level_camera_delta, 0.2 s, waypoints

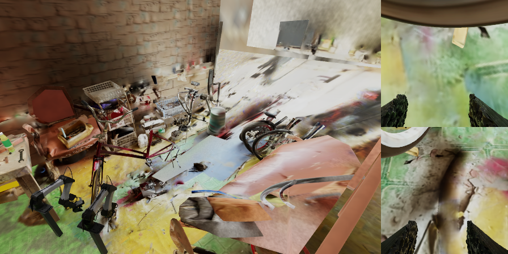R -847 1828 1188, -47 68 56, 77 1 64, 45. L -1209 1939 1296, 42 87 27, 51 2 -86, 55. Camera 1269, 0 55 83, 100 0 0

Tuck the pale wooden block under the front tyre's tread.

R500500499500499500499 L496501485496501501501
